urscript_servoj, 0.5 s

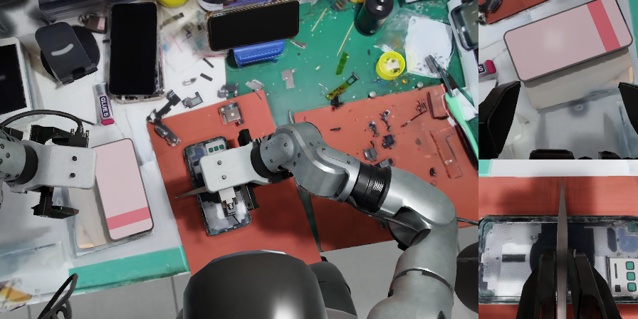R joints -59 -32 49 -9 12 43 59, 231 33 23, -12 63 -77, 99 16 -2, 8. L joints -107 90 -107 10 -37 -10 -77, 251 226 98, -9 -36 -93, -98 21 1, 81. Camera 110 18 910, 17 -2 -99, -13 -99 0
servoj([-1.0273, -0.5592, 0.8496, -0.1592, 0.2079, 0.7453, 1.0328]) # right
rq_move(230) # right
servoj([-1.8740, 1.5741, -1.8687, 0.1669, -0.6391, -0.1695, -1.3498]) # left
rq_move(2) # left

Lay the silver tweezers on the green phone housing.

servoj([-1.0364, -0.5500, 0.8479, -0.1566, 0.2079, 0.7527, 1.0289]) # right
rq_move(154) # right
rq_move(0) # left
